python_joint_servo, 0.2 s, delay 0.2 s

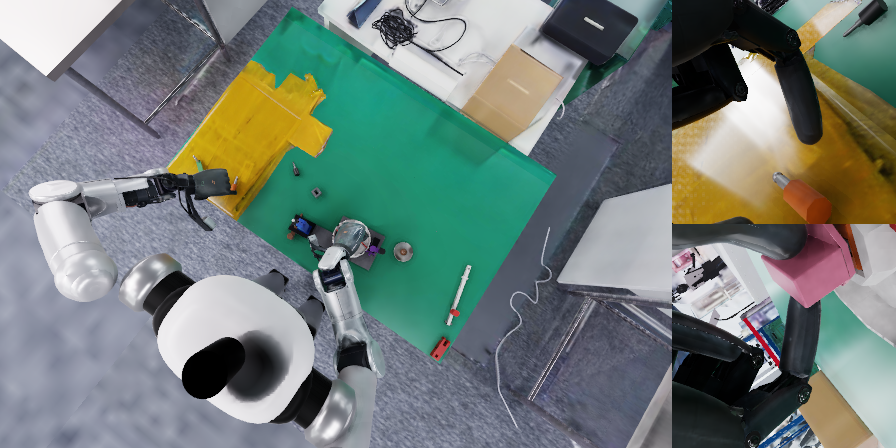R joints -30 0 58 -74 77 43 34, 401 -62 65, 28 -45 -85, 93 35 13, 12, tips 67 132 55, 53 122 139, 33 96 74, 11 104 76, -12 113 68. L joints -3 61 -42 -92 -57 12 -16, 271 375 58, 21 -1 -98, -48 87 -11, 42, tips 51 -123 97, 3 -141 151, -10 -96 73, -31 -98 75, -50 -97 68. Camera 291 -68 1117, 11 7 -99, 59 -80 1
right.servo_j([-0.524, 0.005, 1.018, -1.291, 1.350, 0.748, 0.597])
right.gripper.move(0.012)
right.move_thumb(0.067, 0.132, 0.055)
right.move_index(0.053, 0.122, 0.139)
right.move_middle(0.033, 0.096, 0.074)
right.move_ring(0.011, 0.104, 0.076)
right.move_little(-0.012, 0.113, 0.068)
left.servo_j([-0.049, 1.068, -0.725, -1.598, -0.987, 0.203, -0.278])
left.gripper.move(0.042)
left.move_thumb(0.051, -0.123, 0.097)
left.move_index(0.003, -0.141, 0.151)
left.move_middle(-0.010, -0.096, 0.073)
left.move_ring(-0.031, -0.098, 0.075)
left.move_little(-0.050, -0.097, 0.068)

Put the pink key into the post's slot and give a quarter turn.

right.servo_j([-0.524, 0.001, 1.024, -1.278, 1.351, 0.733, 0.590])
right.gripper.move(0.003)
left.gripper.move(0.041)
left.move_thumb(0.051, -0.123, 0.096)
left.move_index(0.003, -0.140, 0.151)
